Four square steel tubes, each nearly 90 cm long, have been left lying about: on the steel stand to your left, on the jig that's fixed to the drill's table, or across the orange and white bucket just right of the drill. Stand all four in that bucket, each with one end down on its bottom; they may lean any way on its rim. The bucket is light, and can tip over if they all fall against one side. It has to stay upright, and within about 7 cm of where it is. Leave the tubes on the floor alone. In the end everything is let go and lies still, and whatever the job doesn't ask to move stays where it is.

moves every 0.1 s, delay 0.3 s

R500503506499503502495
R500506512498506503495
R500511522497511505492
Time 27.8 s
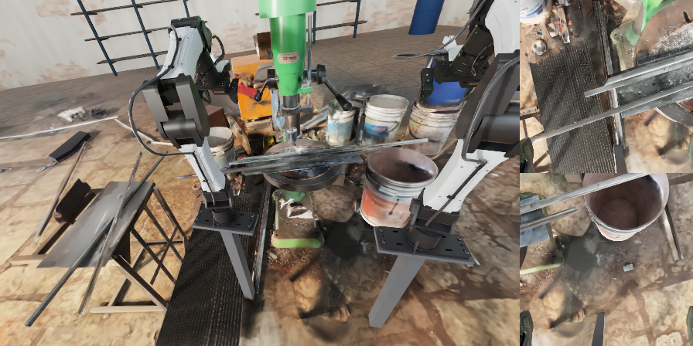C538 R617566401511589543597500476098 L459564440511588546597501475098

R499512530497515506494
R499512536497519507492
R498511538498523507494
R497511539498524506492
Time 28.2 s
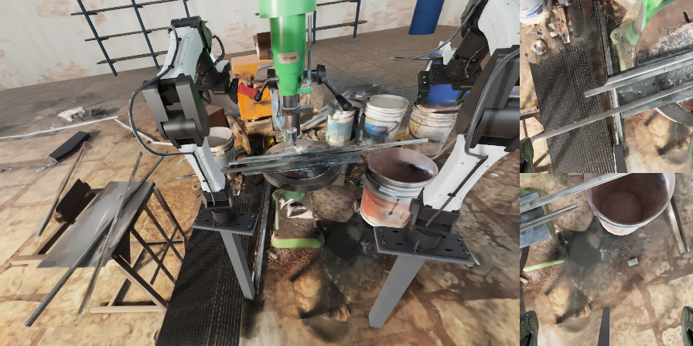C538 R616571405508592538596503472090 L459564440511588546597501475098

R496512539498525506495
R495513538499526505493
R494515538499526505494
R493515537499526505492
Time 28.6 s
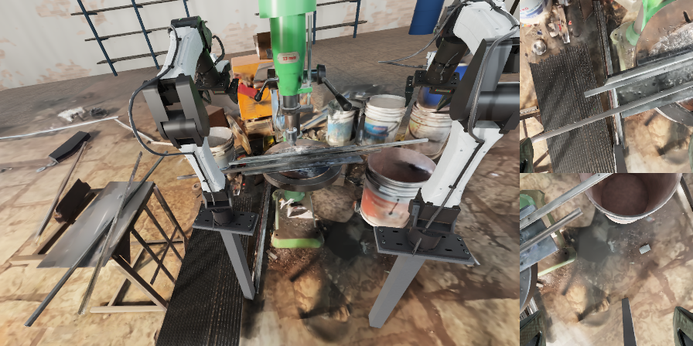C538 R615578416506595529589508455080 L459564440511588546597501475098

R492516537499526505494
R491518536499526504492
R490519535499525504495
R489521534499525504493
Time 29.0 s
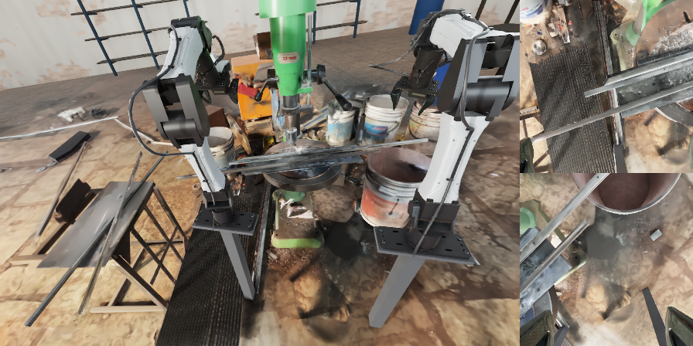C538 R612586428505598522576510436070 L459564440511588546597501475098

R488522534499525503494
R487523533499525503492
R487524531499525503494
R487526529498525503492
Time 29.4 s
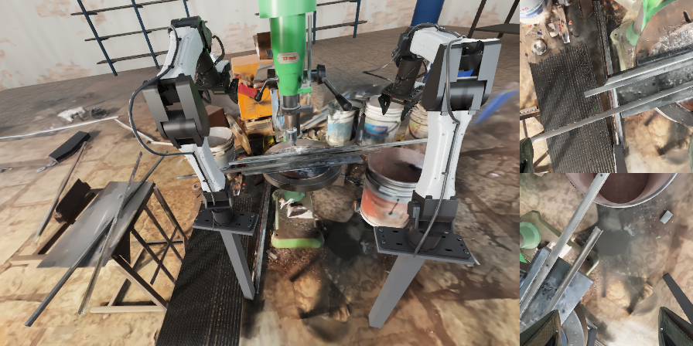C538 R608595438504599515560510420061 L459564440511588546597501475098

R487527528498525503495
R485529526498524503493
R484531524497523503494
R484531520497522503500
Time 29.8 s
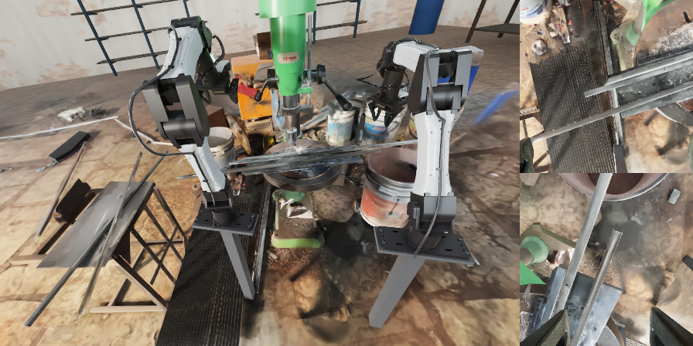C538 R603605447503599510540508409051 L459564440511588546597501475098

R485530517497519502500
R488522512498516502500
R490517511499512502500
R492514509500509501500
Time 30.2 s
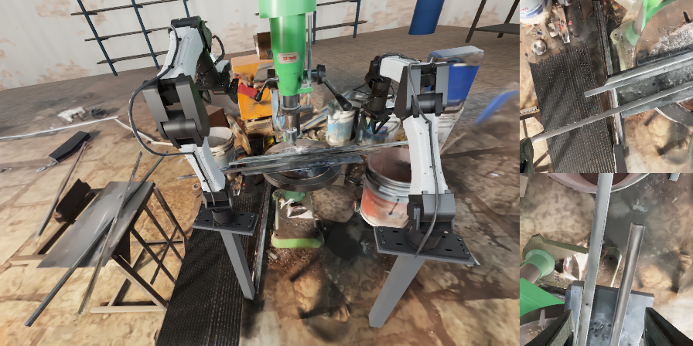C538 R599617453502600503521503402045 L459564440511588546597501475098

R493514508500507501500
R493513507500506501500
R494512507500505501500
R494512506500504501500
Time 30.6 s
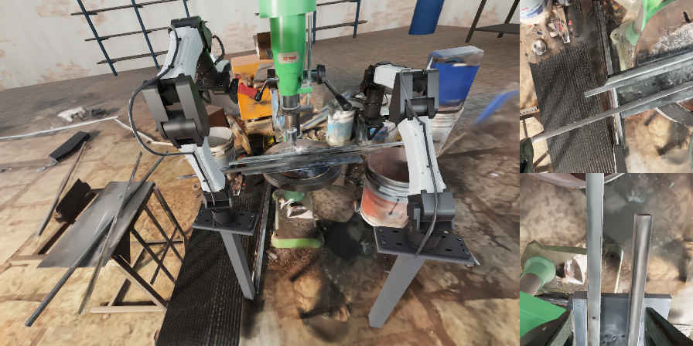C538 R597623455501600499510499400045 L459564440511588546597501475098

R494511506
R494511505
R494513503
R495514501
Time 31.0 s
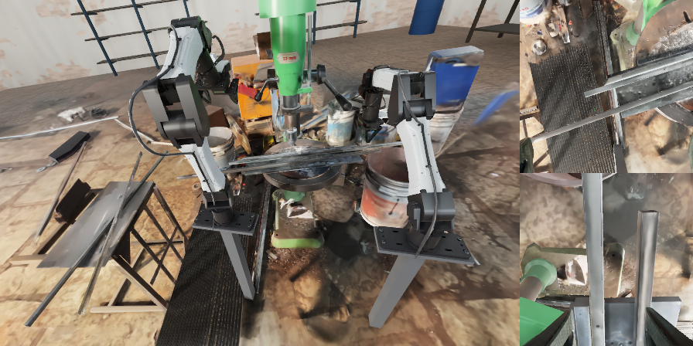C538 R597626456500600499506499400045 L459564440511588546597501475098

R495511500
R496509500
R496508499
R495508500
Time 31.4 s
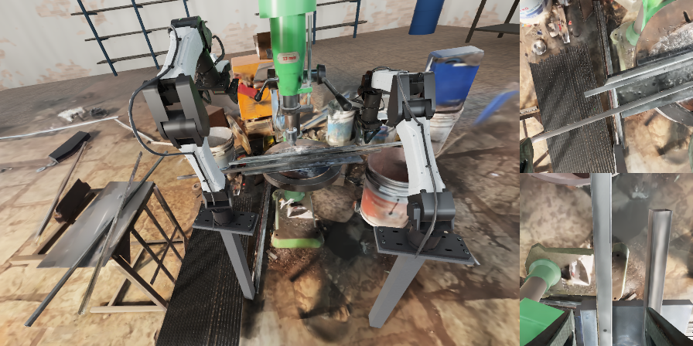C538 R596628457500600500505500400045 L459564440511588546597501475098

R495508500
R496507500
R496507500
R498505500
R499503500
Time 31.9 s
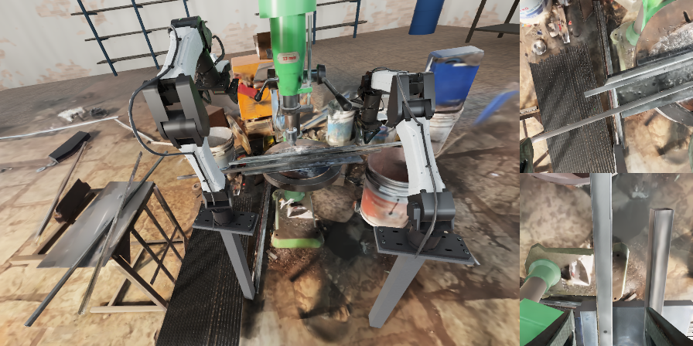C538 R596629457500600500505500400045 L459564440511588546597501475098

hold
hold
hold
R498512501500500500488
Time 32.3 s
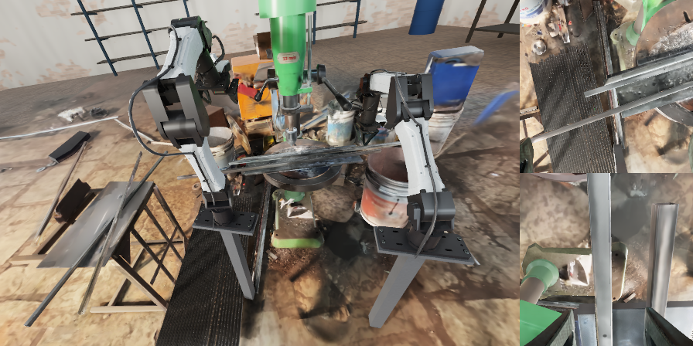C538 R595630457499600499504499400045 L459564440511588546597501475098

R496524503500500500488
R496530501499500500495
R497530499
R499523498
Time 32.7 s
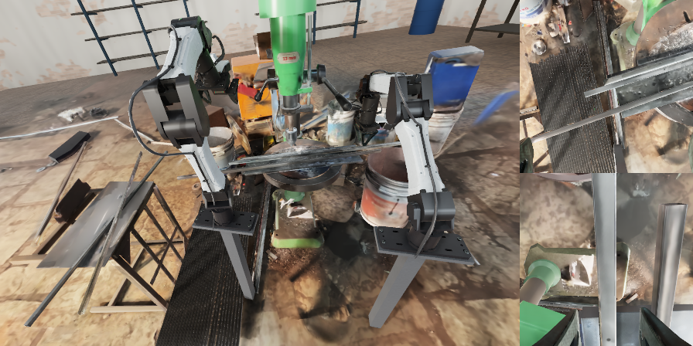C538 R595632458499600500504500400036 L459564440511588546597501475098

R500516498
R499510498
R499508497
R500505497
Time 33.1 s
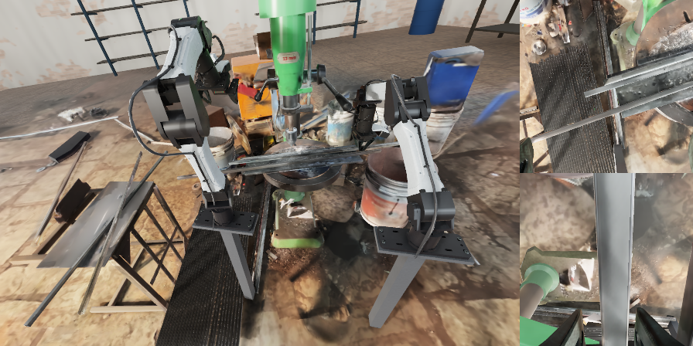C538 R594641458500600500504500400034 L459564440511588546597501475098

R500504497
R500503497498500500466
R500503497498500500466
R500502495497500500474
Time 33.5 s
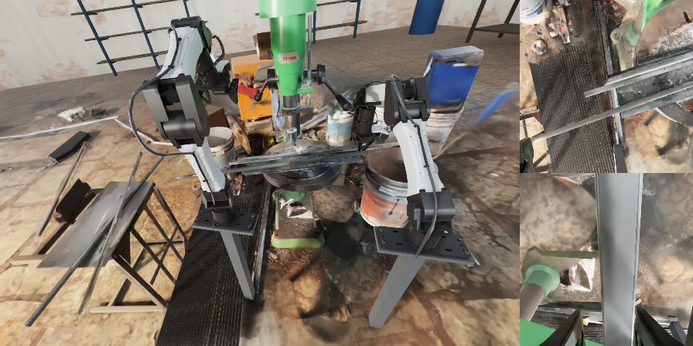C538 R594643458500600500504500400034 L459564440511588546597501475098

R500501495497500500474
R500501496498500500474
R500500496
R500500496
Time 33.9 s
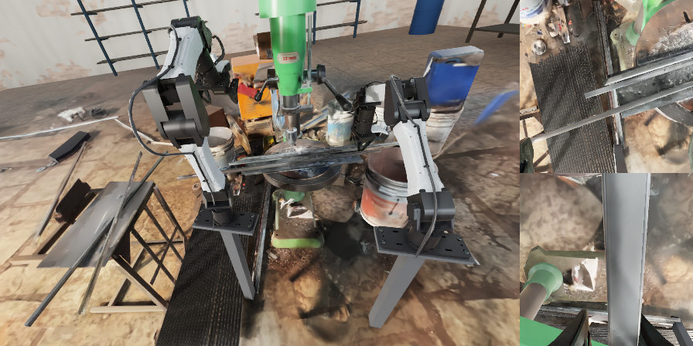C538 R594643459500600502504502400026 L459564440511588546597501475098

R500499496
R500498495
R500497495498498500490
R500497494498496500490
R500496493498495501490
R500494492498494501490
R500492492498494502490
R500485491498494501490
R500478491498494501490
R501467486498494501490
R501456481498494501490
R501457482498494501490
R501457482499494501490
R501457482499494501490
R501458482498494501490
R501458482498494501490
R501457482499494501490
R501457482499494501490
R501458482499494501490
R501458482498494501490
R501458482498494501490
R501457482499494501490
R501457482499494501490
R501458482498494501490
R500500500500500500490
hold
R500502500
R500502499
R499502499499500501514
R499502499499500501510
R499502499499500501508
R500497504
R500495505
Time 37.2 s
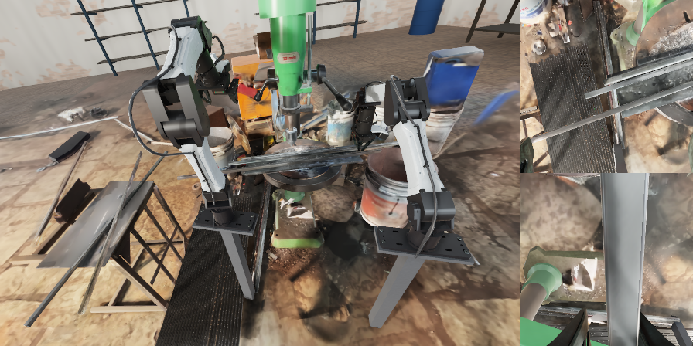C538 R594643459499600500504500400032 L459564440511588546597501475098

R500496505
R506496505
R511495505501499500500
R513495503
R514495501500499500500
R514495500
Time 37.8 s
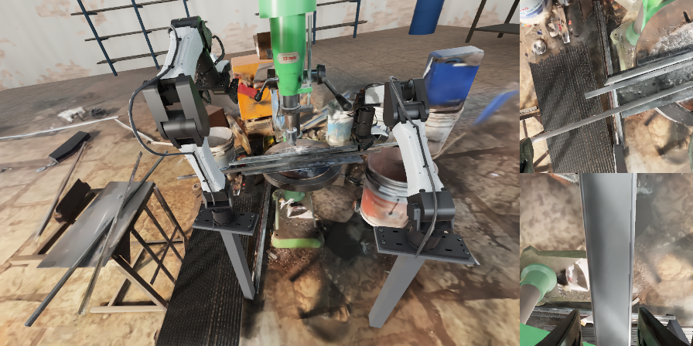C538 R594644458499600498504498400037 L459564440511588546597501475098

R513495499
R512495499501500498463
R512495499501500498463
R512495494498500497474
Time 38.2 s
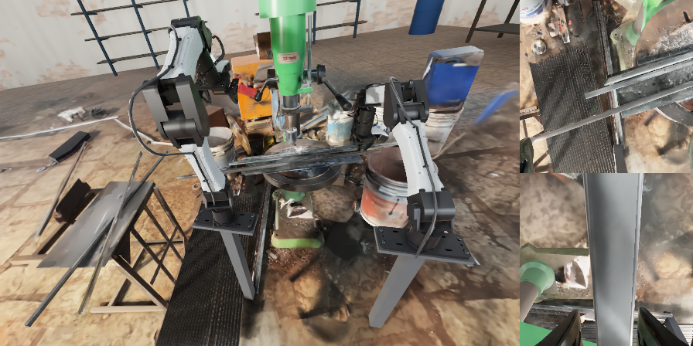C538 R594644458497600498505498400036 L459564440511588546597501475098

R512495493498500497474
R512495494498500497474
R512495494498500497490
R512495494498500497490
R512495494
R512494493
R512493493498499498490
R512492492498497498490
R512492491499495498490
R512490490498495499490
R512487489498494499490
R512480489498494499490
R512474489498494499490
R512463484499495499490
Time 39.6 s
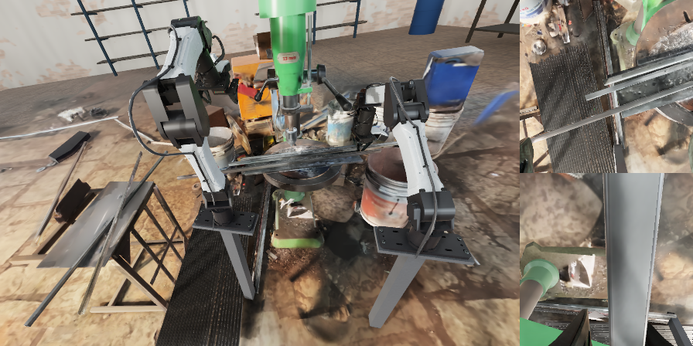C538 R594645459497600500505500400026 L459564440511588546597501475098

R513452479499495499490
R512453479499495499490
R512453480499495499490
R512453480499495499490
R512453480499495499490
R512453480499495499490
R512453480499495499490
R512453480499495499490
R512453480499495499490
R512453480499495499490
R512453480499495499490
R512453480499495499490
R512453480499495499490
R512453480499495499490
R500500500500500500490
hold
R501502500
R503502500
R503502500499500500514
R503502499499500500512
R503502500499500500510
R503499503
R503496504
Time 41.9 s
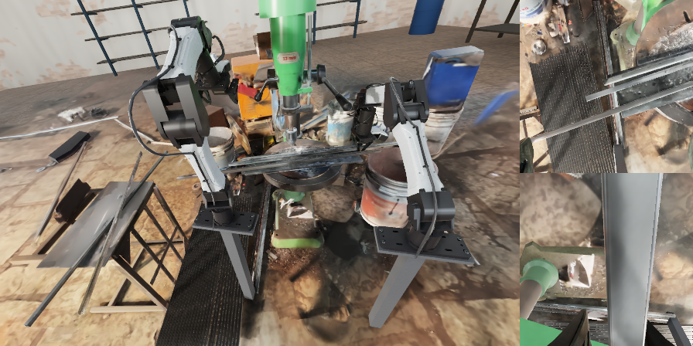C538 R594645459496600499505499400032 L459564440511588546597501475098

R503495505
R508493505502501499500
R512491504502501498500
R513493502
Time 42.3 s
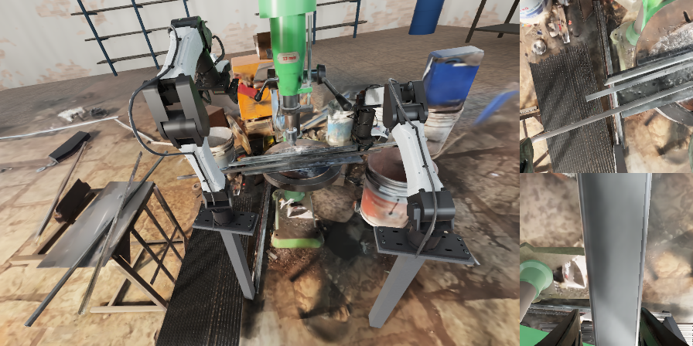C538 R594646458496600497505497400037 L459564440511588546597501475098

R515494499500501497500
R515494499500500497500
R514493499500500496500
R513494500500500496500
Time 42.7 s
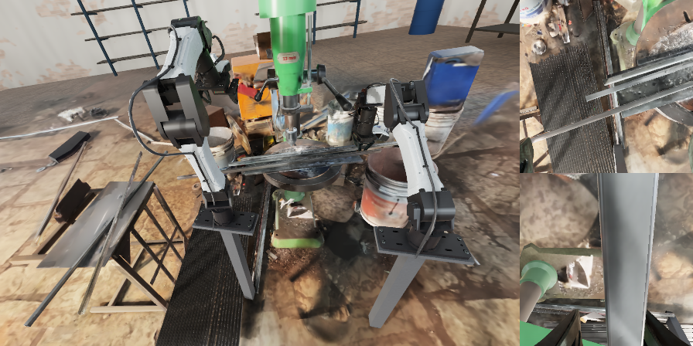C538 R595644459496600498504498400037 L459564440511588546597501475098

R510495498501500497500
R508497496
R505499494
R503496494
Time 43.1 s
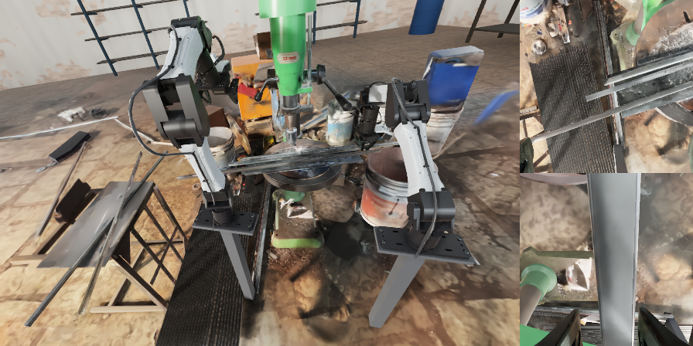C538 R597643459497600498504498400037 L459564440511588546597501475098

R503492497
R503491498501500497500
R504489499502500497500
R505489499502500497500
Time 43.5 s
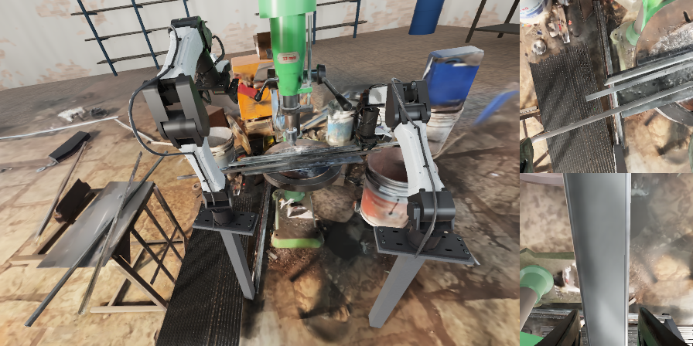C538 R597646458497600496504496400037 L459564440511588546597501475098

R505489499502500497500
R504489499502500497500
R504489500
R503490501
R502494501
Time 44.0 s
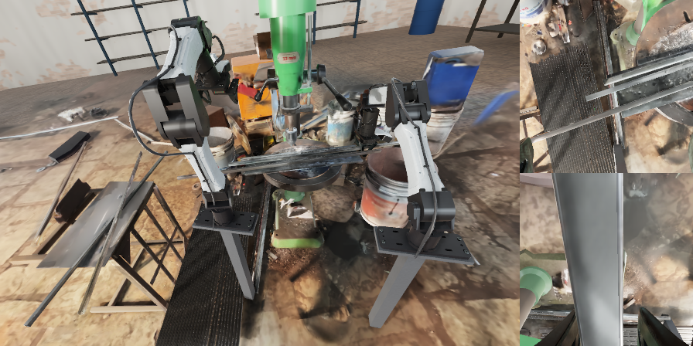C538 R598646457498600496504496400037 L459564440511588546597501475098

hold
R500502499
R499502499
R499502500
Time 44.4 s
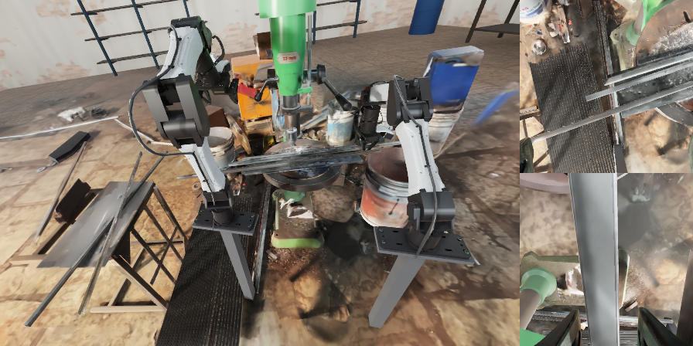C538 R599643457500600498504498400037 L459564440511588546597501475098

hold
hold
R500501500500500501462
R500501500500500501462
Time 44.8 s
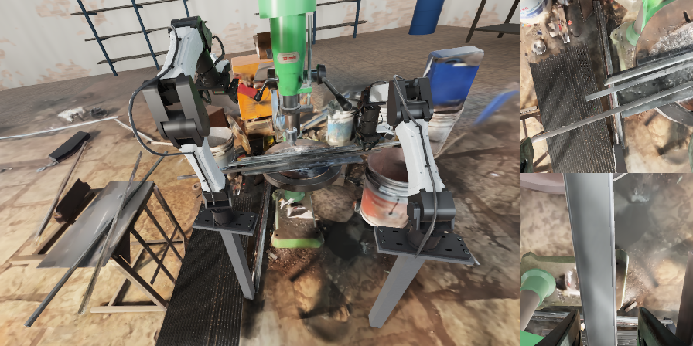C538 R599643457500600498504498400037 L459564440511588546597501475098

R499501500499500501487
R499501499499501501488
R499501501500501501488
hold
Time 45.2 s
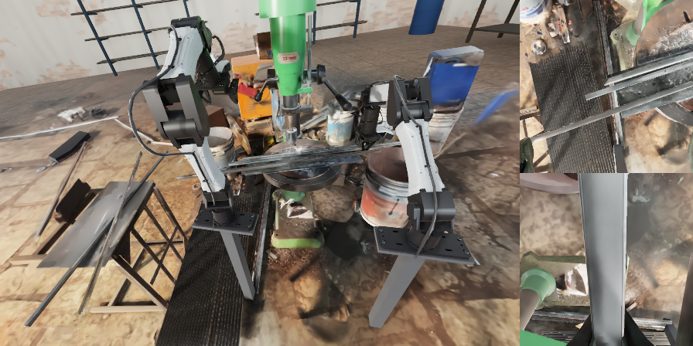C538 R599643457500600498505498400012 L459564440511588546597501475098

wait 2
R499500501500500501490
R499499501
R499498501500497501490
R499497501500495501490
R500495501500495501490
R500493501501495502490
R499488502501495502490
R499481501501496502490
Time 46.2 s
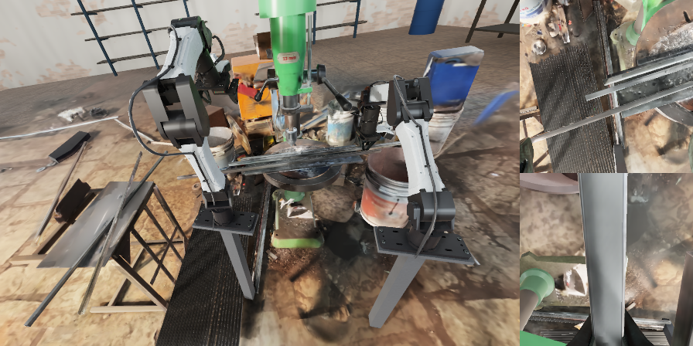C538 R599643457500600497505497400012 L459564440511588546597501475098

R499471498502497502490
R499465494503498503490
R499468496504498503490
R499470500506498502490
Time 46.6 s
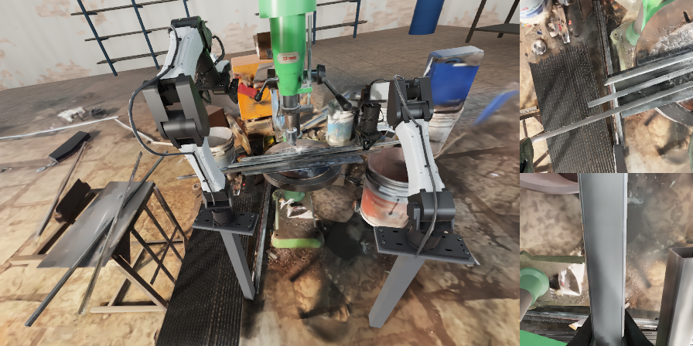C538 R599641456501600495507495400012 L459564440511588546597501475098

R498477500504498502490
R497485499503497503490
R497487499502497503490
R497487499502497503490
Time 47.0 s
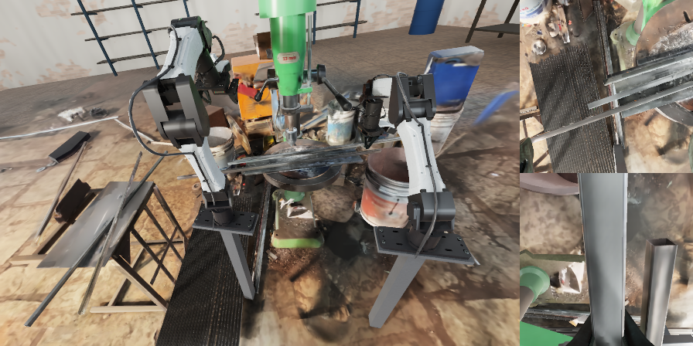C538 R599636455501600496507496400012 L459564440511588546597501475098

R497488500502498503490
R497489500502499503490
R497494500
R498499499
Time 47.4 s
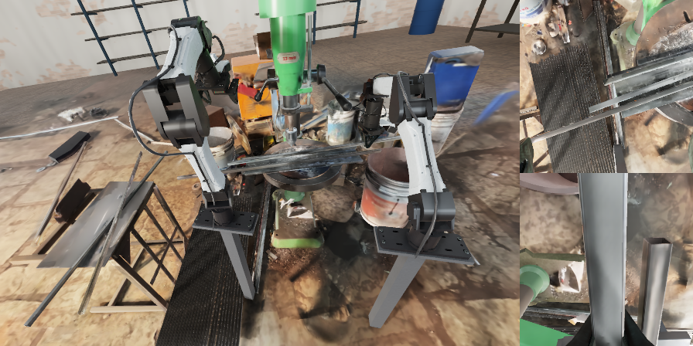C538 R599634454501600496508496400012 L459564440511588546597501475098

R498502498
R499503498
hold
hold
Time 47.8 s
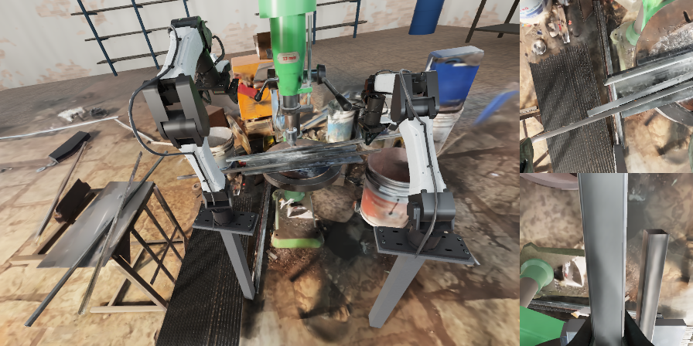C538 R599632455498600498509499400012 L459564440511588546597501475098

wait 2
R503500497499499500490
R507500493499497500490
R514499487498495501490
R519497484497494502490
R527495485499493502490
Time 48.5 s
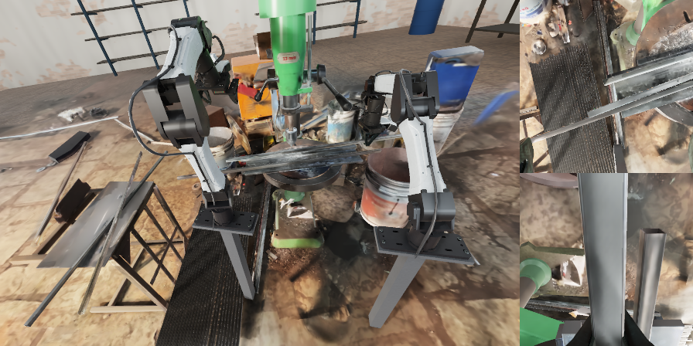C538 R599632454498600497509497400012 L459564440511588546597501475098

R532495483499494501490
R536495485500495500490
R538494488501496500490
R539493491502498499490
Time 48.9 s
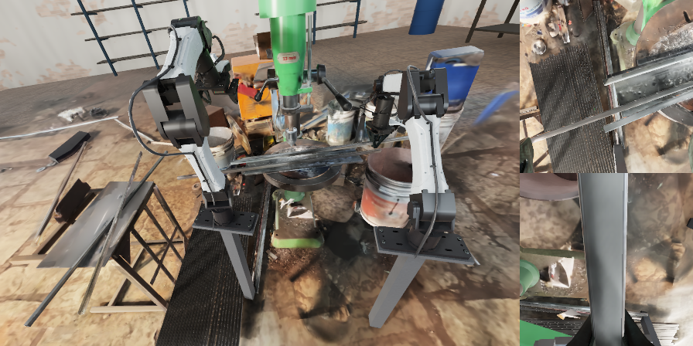C538 R606632448496600493512494401012 L459564440511588546597501475098

R540493492503499498490
R540492491503499498490
R540491491503499497490
R540490490504499497490
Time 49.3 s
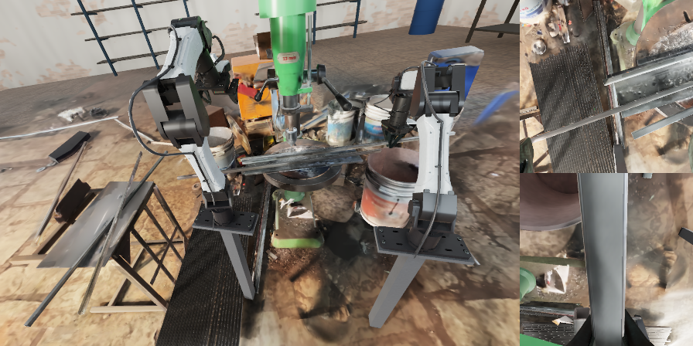C538 R619630443495600494512494401012 L459564440511588546597501475098

R540488491504500497490
R540487489504500497490
R540486490504500496490
R539484491505499496490
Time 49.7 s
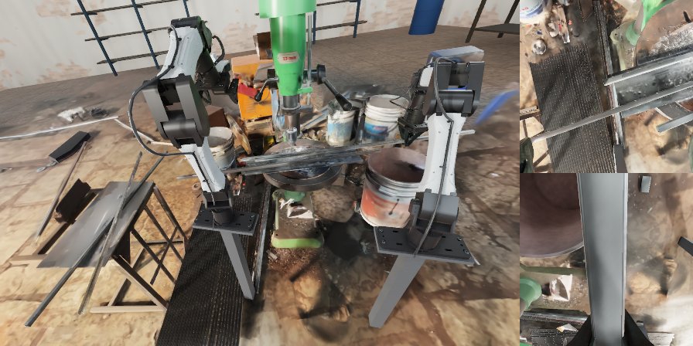C538 R632627440496600497510498400012 L459564440511588546597501475098

R539481492506499495490
R540478493507500495490
R541476493508500495490
R540475493508500495490
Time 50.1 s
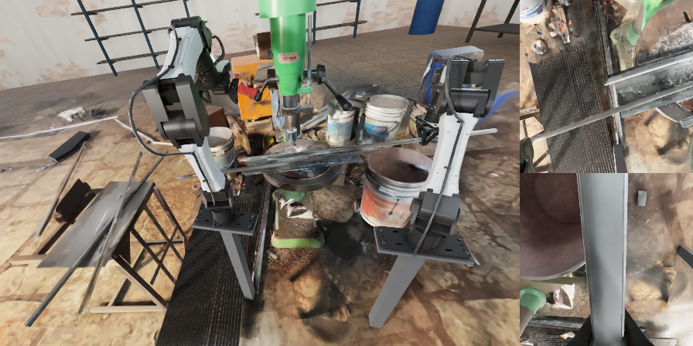C538 R644625434497600500506500400012 L459564440511588546597501475098

R539475491508500495490
R538475490508500494490
R537474489508501494490
R537473489508501494490
